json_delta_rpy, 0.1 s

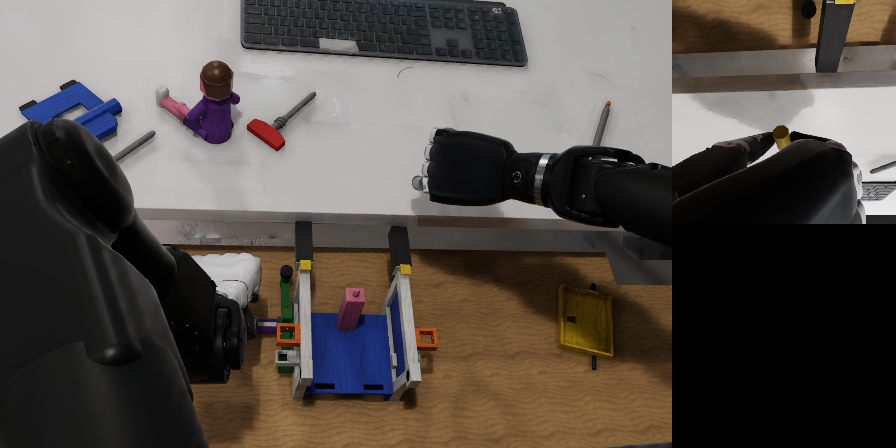R 560 -41 36, 49 0 -87, -1 100 -1, 12, tips -22 95 165, -22 132 173, -27 102 120, -46 104 116, -64 103 111. L 428 170 -63, 7 -30 -95, 100 7 5, 20, tips -5 94 164, -5 136 174, 7 99 121, 26 105 118, 44 109 116. Camera 8 192 713, 57 -13 -81, -2 -99 14

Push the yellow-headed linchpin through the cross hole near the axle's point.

{"right": {"grip": 0.00}, "left": {"grip": 0.28}}
